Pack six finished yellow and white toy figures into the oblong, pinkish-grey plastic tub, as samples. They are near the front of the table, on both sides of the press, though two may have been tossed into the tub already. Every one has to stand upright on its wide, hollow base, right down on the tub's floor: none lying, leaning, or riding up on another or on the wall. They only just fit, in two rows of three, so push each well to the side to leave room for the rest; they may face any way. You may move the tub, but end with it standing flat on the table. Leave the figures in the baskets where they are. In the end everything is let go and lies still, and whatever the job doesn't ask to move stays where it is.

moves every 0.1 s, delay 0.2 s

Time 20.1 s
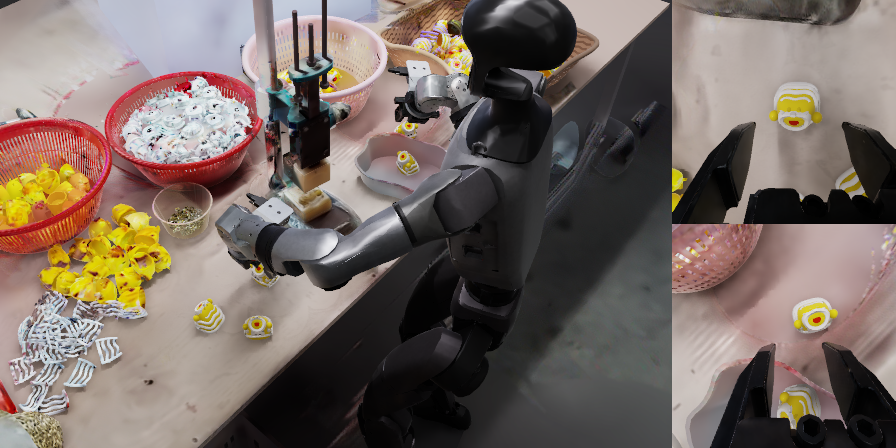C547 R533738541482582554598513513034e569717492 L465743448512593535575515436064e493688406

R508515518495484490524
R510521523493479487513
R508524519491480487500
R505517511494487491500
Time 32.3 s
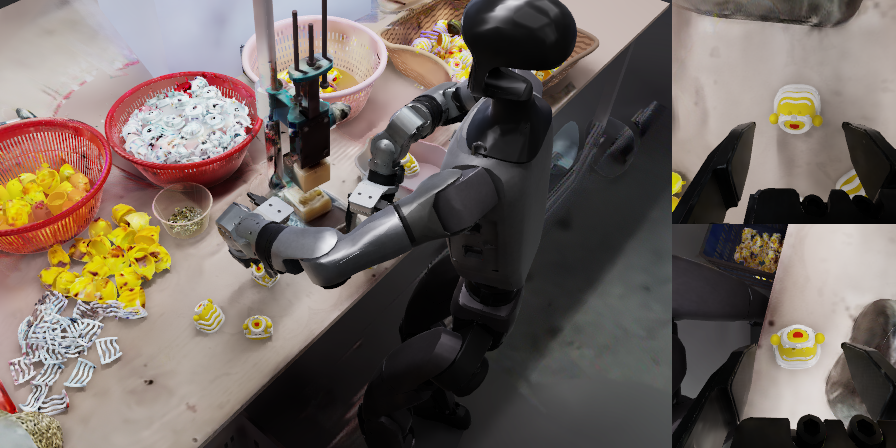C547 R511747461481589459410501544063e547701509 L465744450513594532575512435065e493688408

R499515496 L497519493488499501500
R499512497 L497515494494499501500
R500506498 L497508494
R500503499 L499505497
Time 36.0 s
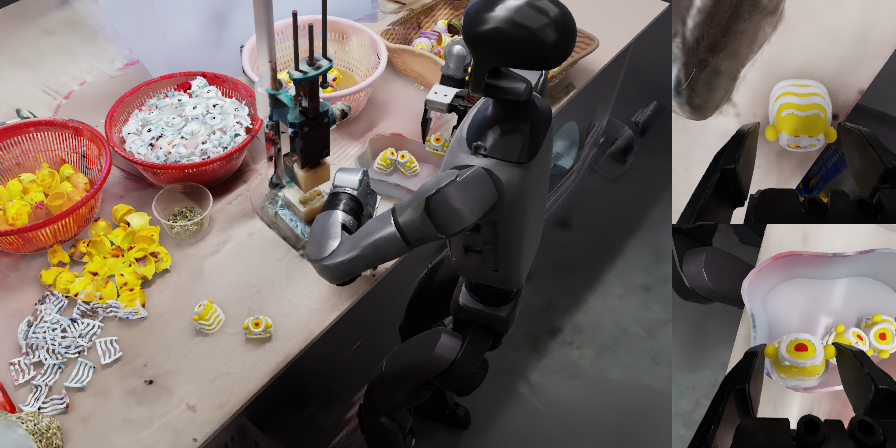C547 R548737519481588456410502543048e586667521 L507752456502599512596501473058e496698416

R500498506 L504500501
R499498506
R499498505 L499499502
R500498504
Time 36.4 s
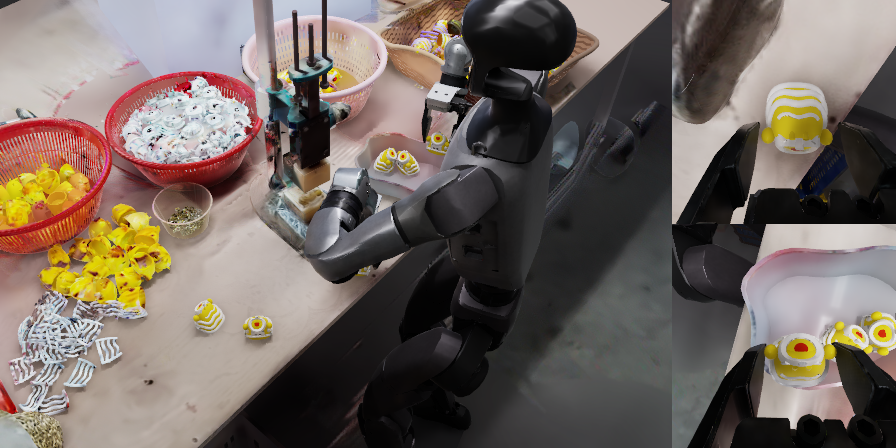C547 R548737520481588457410502543048e586667521 L508752456504599513596500473058e496697416

R500499502
hold
hold
hold
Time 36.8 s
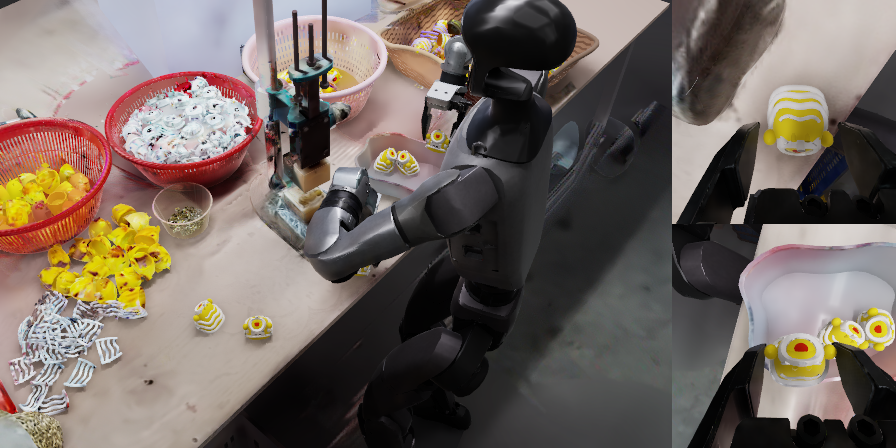C547 R548736521481589458410502543048e586667521 L508752457504599514596500473058e495697416

R497504493500501499490 L499485499
R494509487 L498470498
R491518480 L480472481502497499500
R491526478501500499490 L463483465505494498500
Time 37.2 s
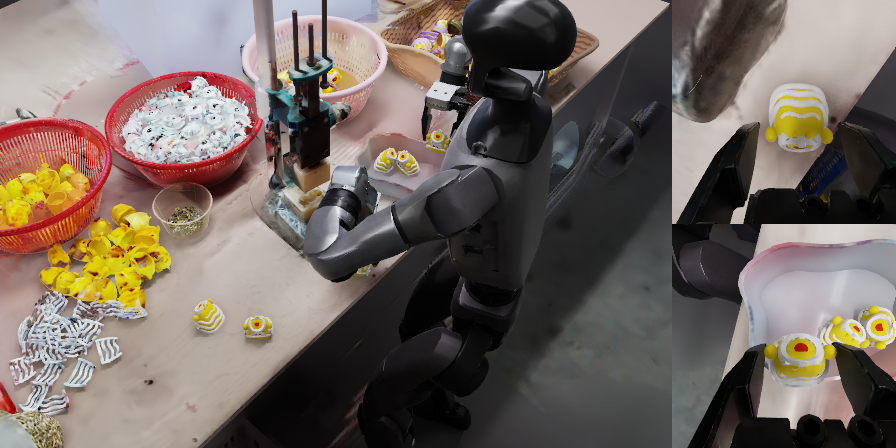C547 R548737520481589458410502545048e586668521 L507749456503599514596501474058e495695414

R495530485 L444493456508490502500
R499531493 L449496461511492500500
R503526500 L449498461511492499500
R505522504 L445499458510491500500
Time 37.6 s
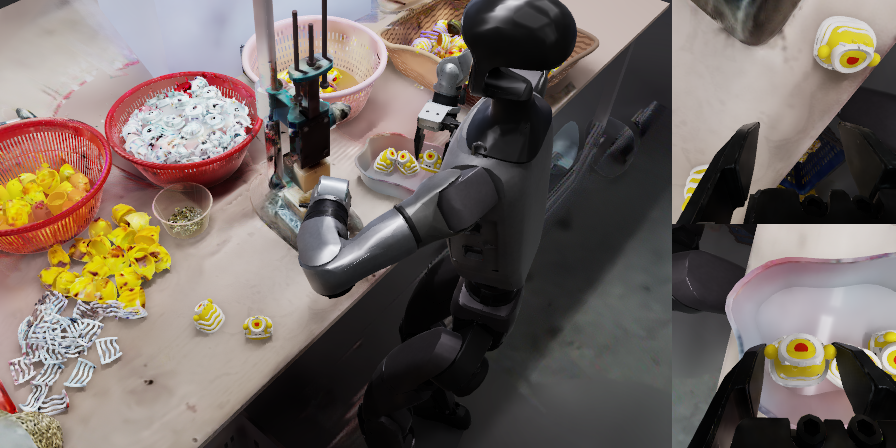C547 R544745514481589458411503545048e586673521 L494743443503598518599499486058e495684399

R506514506 L445499458509491501500
R505509506 L446499458508491501500
R504504504500499500514 L455498464506493502507
R502503500500499500506 L463498469503495502507
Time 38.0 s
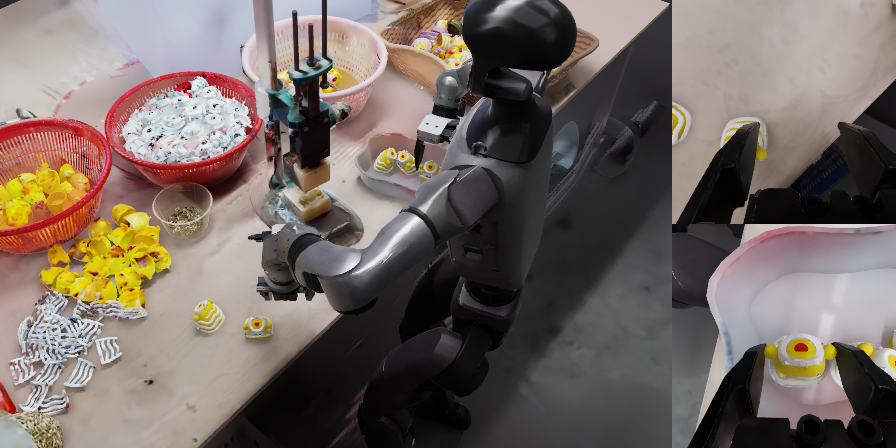C547 R546751515482589459411503545048e585679521 L476743429502595530600498499058e501678388

R501502498 L479499481
R501502497 L489500489
R500502497 L496500494
R500502497 L498500496
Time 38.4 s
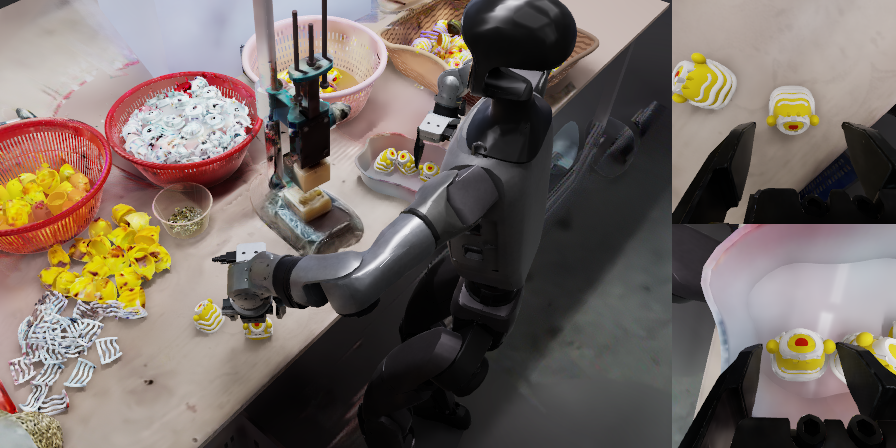C547 R546752516481589459411502545054e585680521 L465743421500594535600499504064e501678388

R501501498 L499500496
L499500497
L499500498
L499499498
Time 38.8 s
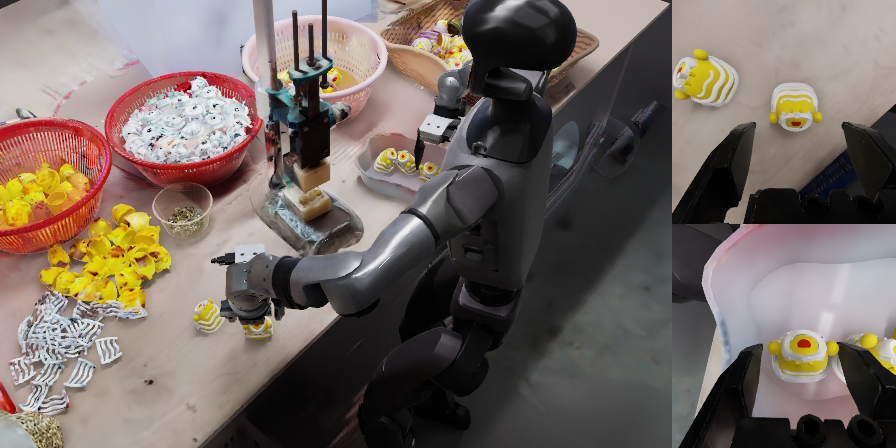C547 R546752516482589459411502545054e585680521 L465743420500594535600499504064e501678388

hold
hold
hold
hold
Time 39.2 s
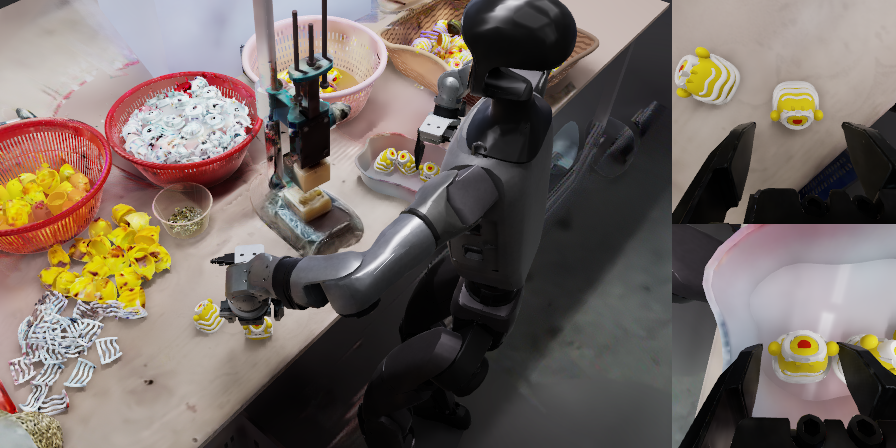C547 R546752516482589459411503545054e585679521 L465743419499594534600499504064e501678388

R500487500
R500474500
R491468486499500502500
R482470469497499503500
R475483450495498503510
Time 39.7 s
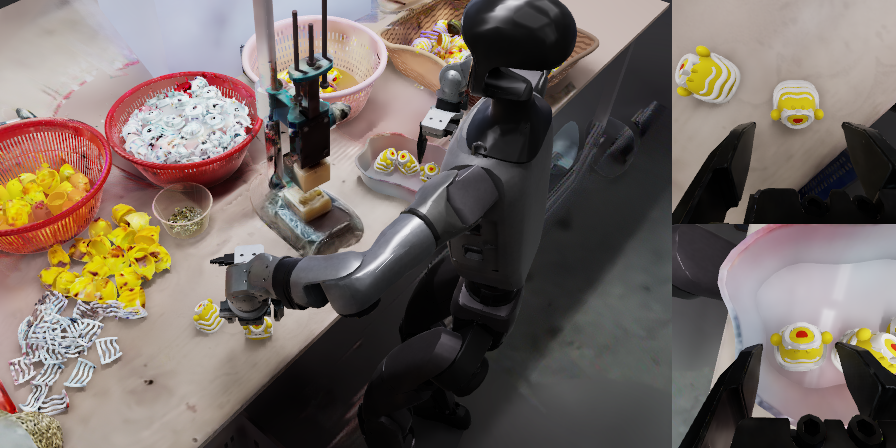C547 R547747516483590460410503544054e586676521 L465743419499594534600500504064e501678388

R472493441495498503510
R470501435495497503506
R473503436496496502500
R473505439497496501500
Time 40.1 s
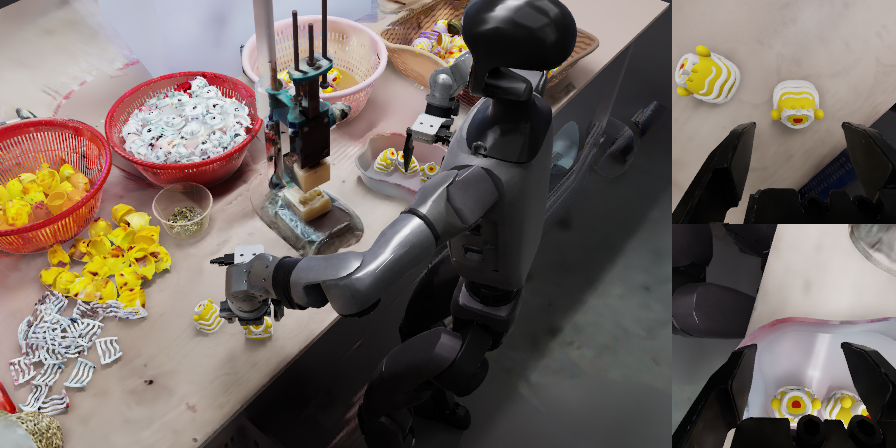C547 R539742500481587455409502542063e584675522 L465743419499594534600500504064e501678388

R471505442497496500500
R467506445497496500500e453550485
R465507449497496500500e448544478
R462507457498497500500
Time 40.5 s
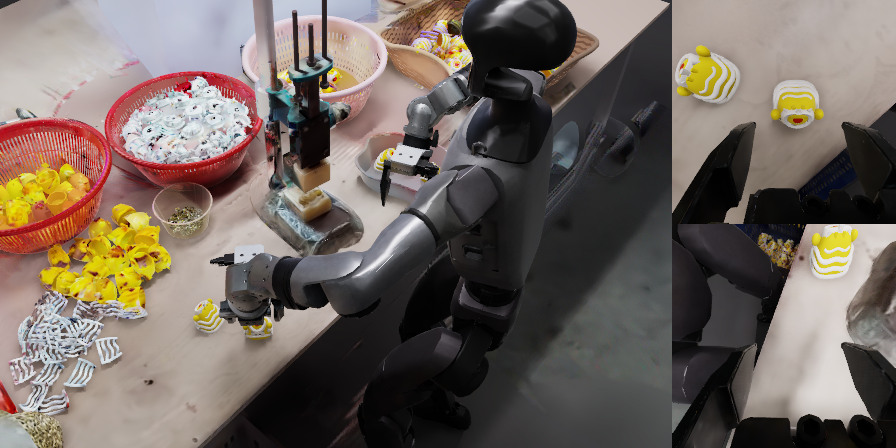C547 R526742477481583448407501536063e573690521 L465743419499594534600500504064e501678388

R461507464499497500500
R467506473
R473505479
R485502490
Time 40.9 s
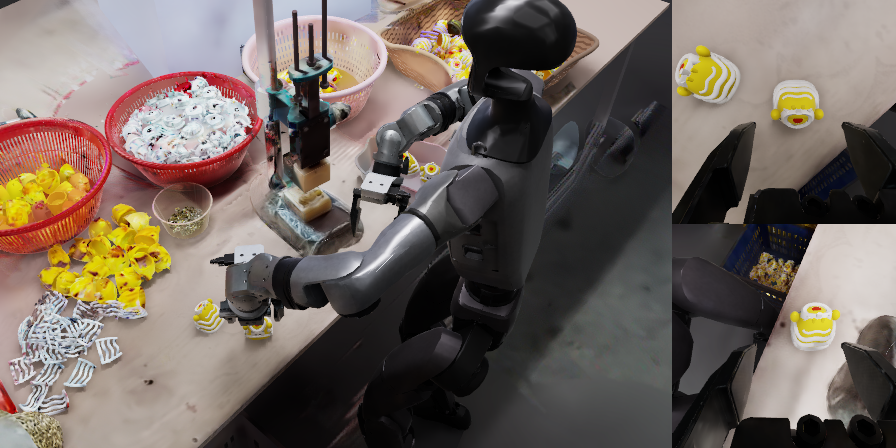C547 R513744461482581444405501532063e556702513 L465743419499594534600500504064e501678388

R492500494
R497498499
R497497497
R497496497
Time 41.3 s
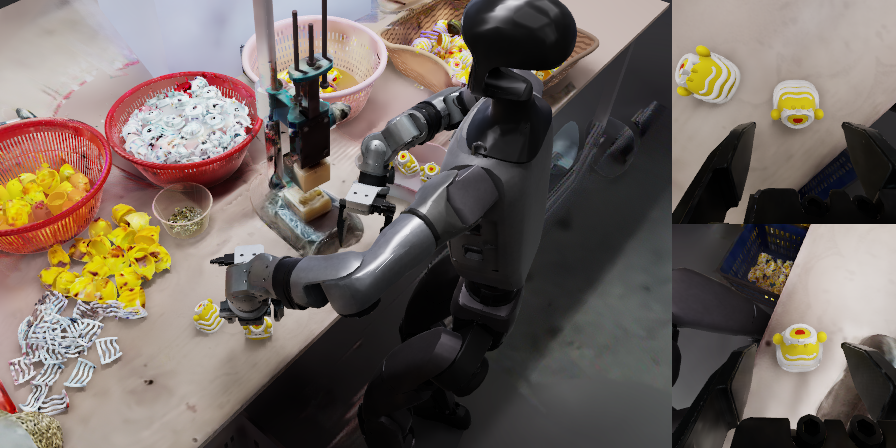C547 R508746458483582445405502533063e550703509 L465743419499594534600500504064e501678388

R497496497
R498497497
R499498497
R499498498
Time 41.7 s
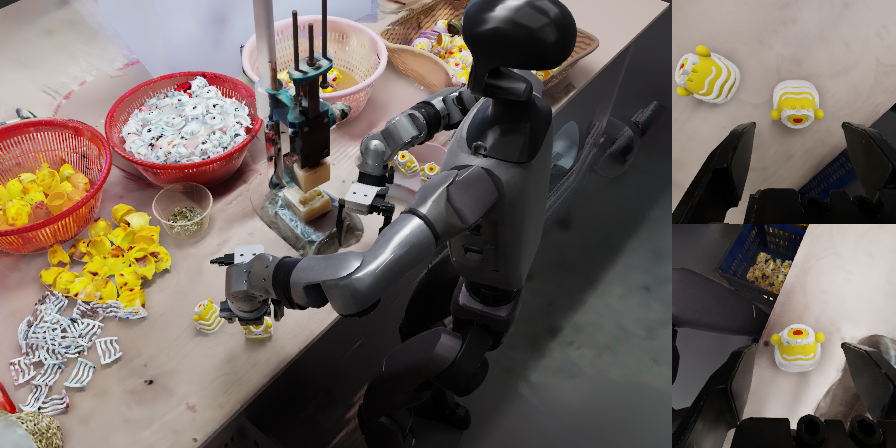C547 R508746458483582445405502532063e549703509 L465743419499594534600500504064e501678388

R499498498
R500499499
hold
hold
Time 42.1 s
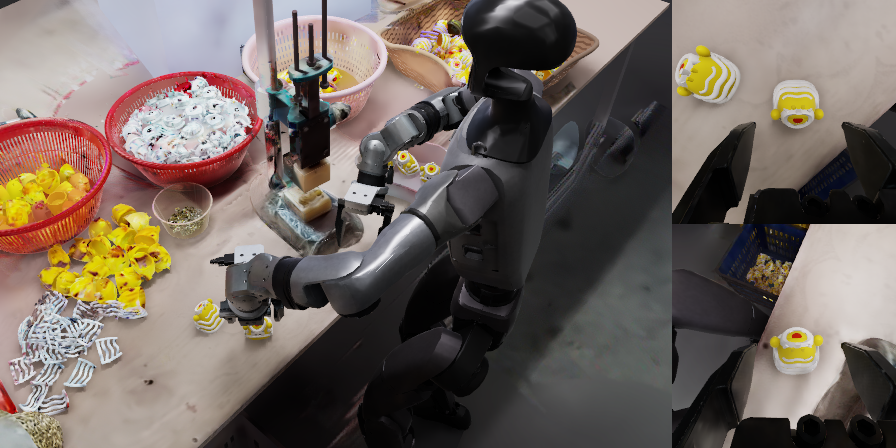C547 R507745457482582445405501532063e549703508 L465743419499594534600500504064e501678388

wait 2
R499507498500499500500 L500508501
R498513496 L500514502
R498515497500499499500 L500515502
R498513497 L500513501
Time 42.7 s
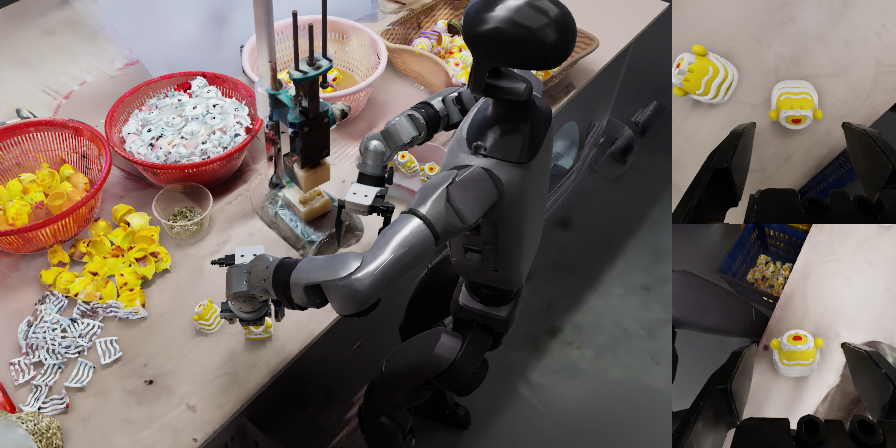C547 R507746456483581444405501531063e549703508 L465744420500594534600499504064e501679388

R499512498 L500511501
R499511498 L500510502
R499509498 L500509501
R499506499 L501507501
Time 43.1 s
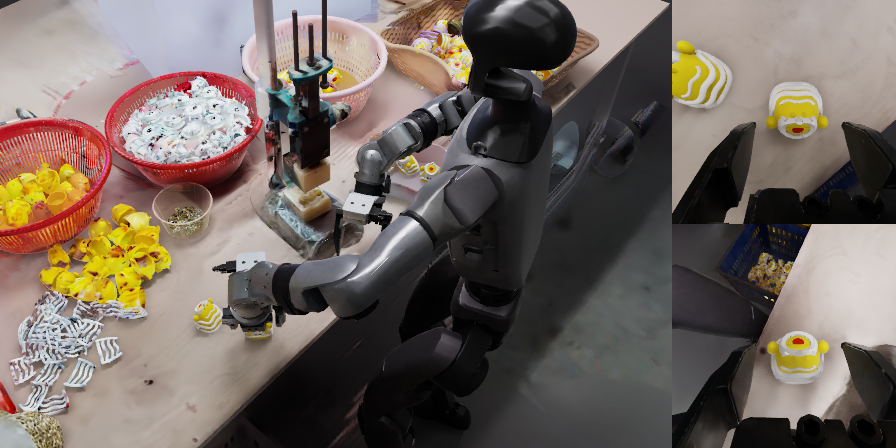C547 R507750455484581444405502530063e549705507 L465748420499594534600499505064e500682389

R500506499 L501507501
R500507499 L500507501
R500508499 L501507501
R500506499500499500471 L500505500500500500470
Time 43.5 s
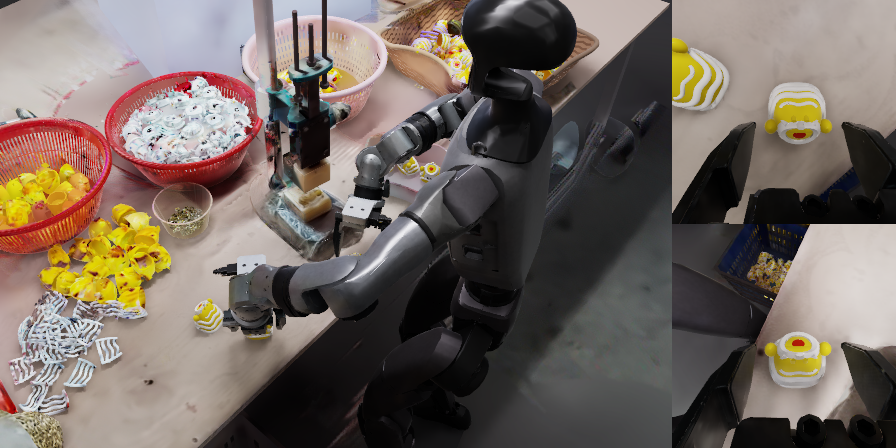C547 R507752455484582444405502530063e549705506 L465750420499594534600499505064e500683390

R500504499500499500471 L501504500500500500470
R500502499500500500483 L501503501500500500482
R501502500500500500487 L501503501500501500487
R501502501500500500487 L502503501500501500487
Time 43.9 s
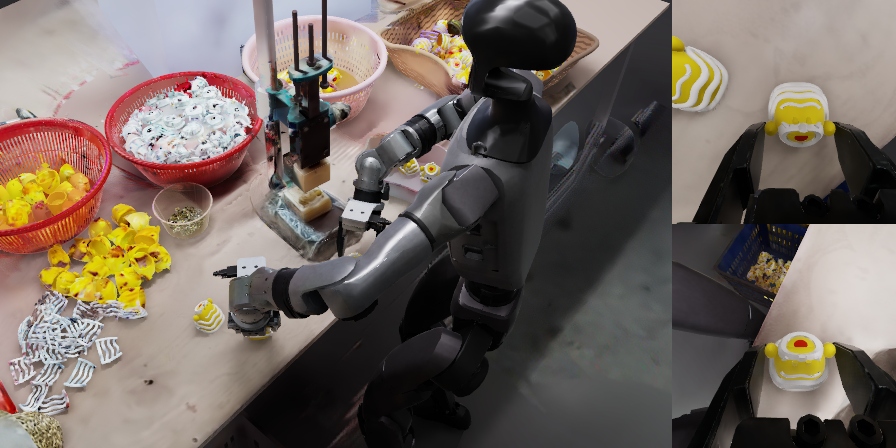C547 R506753455484581444404501529048e549706505 L465751420499594535600499505049e500684390

R501502500500500500487 L502503501500501500487
L502503501
L502502500
L502502500
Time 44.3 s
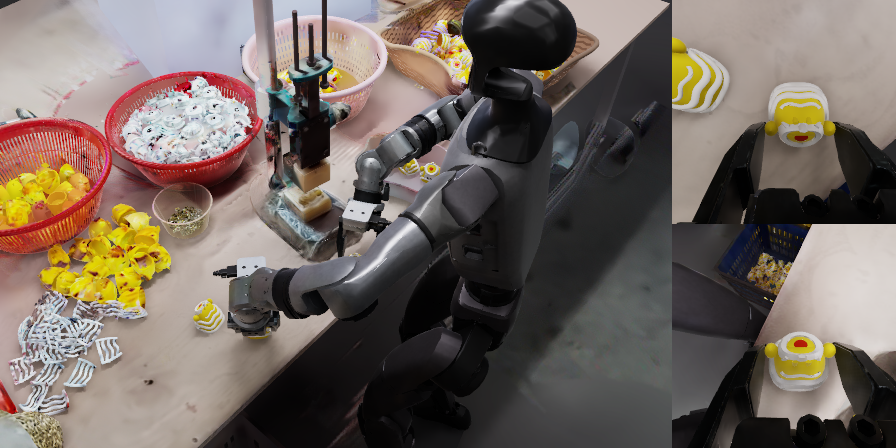C547 R506753454484581443404501529048e549706505 L465751421498594535600500505049e500684390

L502502500
R501487500 L502489499
R501474501 L502475499
R508458509500504499490 L518472514500503499490
R514449516498508500490 L534476532501506499490
R527461532499513500490 L550487545501510498490
